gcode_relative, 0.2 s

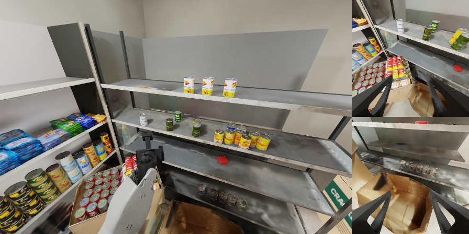R 438 -262 -418, 93 -2 -37, -1 -100 2, 89. L 614 190 105, 89 13 -44, 16 -99 3, 76. Base. Camera 148 62 539, 89 1 -46, 1 -100 0

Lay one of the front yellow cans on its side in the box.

T1 G91 G1 X-0.1 Y-0.1 Z-1.0 A0.0 B0.0 C-0.1 S89.3
T2 G91 G1 X7.2 Y0.1 Z23.0 A-0.2 B0.0 C-0.2 S75.6
